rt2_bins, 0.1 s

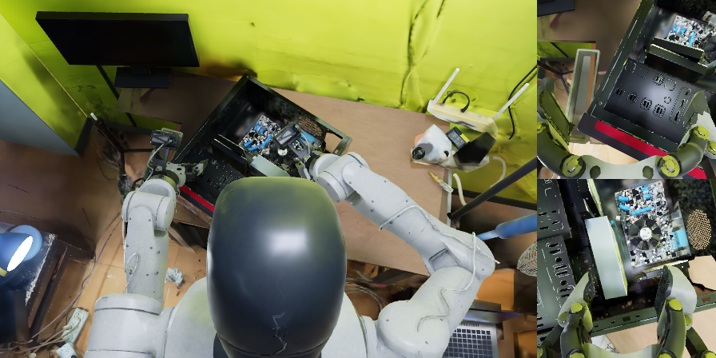R 465 -52 265, 49 43 -76, 68 -73 2, 69. L 457 251 268, 80 -11 -59, -15 -99 -2, 121. Camera 6 -10 1352, 34 2 -94, 4 -100 -1

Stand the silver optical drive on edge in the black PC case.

0 128 127 127 128 128 128 107 128 128 128 128 128 128 0
